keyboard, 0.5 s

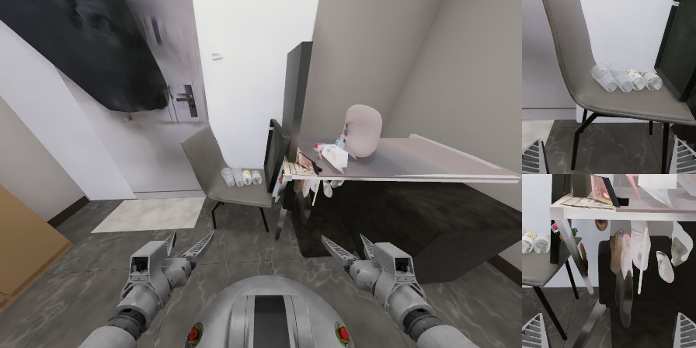R 277 457 295, -2 39 92, 100 -1 3, 119. L -228 441 297, 1 36 93, 100 -3 0, 119. Base. Camera 648, 0 55 84, 100 0 0

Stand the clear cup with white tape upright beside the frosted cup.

B 23 -11 -0.5
